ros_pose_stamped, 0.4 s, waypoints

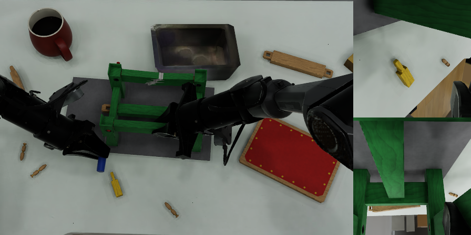R 333 62 89, 4 70 -71, -100 6 0, 14. L 281 173 99, -18 -73 -66, -6 -66 75, 13. Camera -23 23 955, 40 1 -92, 2 -100 0
right_pose: {position: {x: 0.3330, y: 0.0619, z: 0.0894}, orientation: {x: -0.634, y: 0.673, z: 0.261, w: 0.277}}
right_gripper: {position: 0.0139}
left_pose: {position: {x: 0.2809, y: 0.1730, z: 0.0986}, orientation: {x: 0.909, y: -0.065, z: -0.070, w: 0.406}}
left_gripper: {position: 0.0129}

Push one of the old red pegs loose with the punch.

right_pose: {position: {x: 0.3329, y: 0.0619, z: 0.0894}, orientation: {x: -0.634, y: 0.673, z: 0.261, w: 0.277}}
right_gripper: {position: 0.0000}
left_pose: {position: {x: 0.2824, y: 0.1721, z: 0.0961}, orientation: {x: 0.907, y: -0.065, z: -0.071, w: 0.409}}
left_gripper: {position: 0.0000}
